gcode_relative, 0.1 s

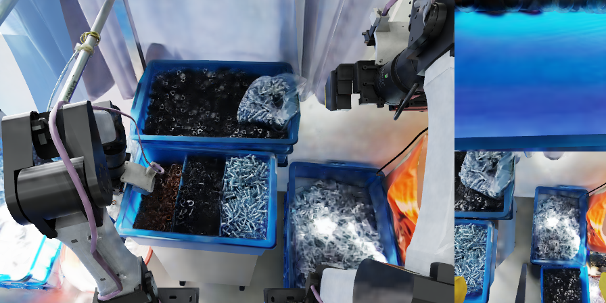R 272 -219 324, 48 -2 -88, 0 -100 2, 94. L 273 291 6, -2 26 -96, -100 5 4, 3. Camera -87 9 710, 55 0 -83, 0 -100 0

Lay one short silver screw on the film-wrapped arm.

T2 G91 G1 X0.4 Y-0.2 Z-3.3 A-0.3 B0.0 C0.0 S0.0
